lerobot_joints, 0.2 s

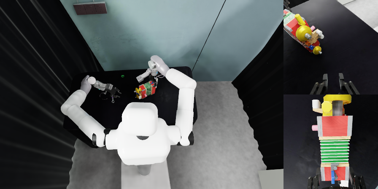R joints 107 11 -130 -54 40 4 70, 536 -89 159, 0 0 -100, 88 48 0, 60. L joints -86 46 111 -58 -52 -37 -71, 443 200 118, -12 -78 -62, -92 32 -22, 28. Camera -193 4 1278, 48 0 -88, 0 -100 0
{"right_j1.pos": 106.7, "right_j2.pos": 11.0, "right_j3.pos": -129.8, "right_j4.pos": -54.2, "right_j5.pos": 39.8, "right_j6.pos": 4.4, "right_j7.pos": 70.0, "right_grip.pos": 83, "left_j1.pos": -86.0, "left_j2.pos": 46.3, "left_j3.pos": 111.5, "left_j4.pos": -58.0, "left_j5.pos": -51.6, "left_j6.pos": -36.9, "left_j7.pos": -70.8, "left_grip.pos": 39}

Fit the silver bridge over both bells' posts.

{"right_j1.pos": 106.7, "right_j2.pos": 11.0, "right_j3.pos": -129.8, "right_j4.pos": -54.2, "right_j5.pos": 39.8, "right_j6.pos": 4.4, "right_j7.pos": 70.0, "right_grip.pos": 27, "left_j1.pos": -90.7, "left_j2.pos": 45.6, "left_j3.pos": 115.4, "left_j4.pos": -59.2, "left_j5.pos": -45.6, "left_j6.pos": -39.9, "left_j7.pos": -68.9, "left_grip.pos": 37}
